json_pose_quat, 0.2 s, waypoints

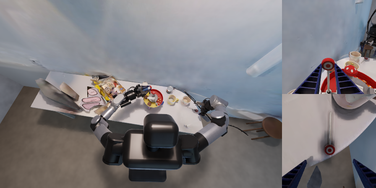R 364 -532 61, 6 17 -98, 94 -34 0, 101. L 499 -7 282, 46 -89 -2, -89 -46 0, 29. Camera -1 53 1270, 40 2 -92, 2 -100 -1
{"right": {"position": [0.364, -0.532, 0.061], "rotation": [0.051, -0.814, -0.574, -0.071], "gripper": 0.101}, "left": {"position": [0.499, -0.007, 0.282], "rotation": [0.362, 0.611, -0.372, 0.597], "gripper": 0.029}}

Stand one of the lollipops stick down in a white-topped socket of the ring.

{"right": {"position": [0.364, -0.532, 0.060], "rotation": [0.051, -0.812, -0.577, -0.070], "gripper": 0.102}, "left": {"position": [0.499, -0.007, 0.275], "rotation": [0.363, 0.609, -0.373, 0.598], "gripper": 0.000}}
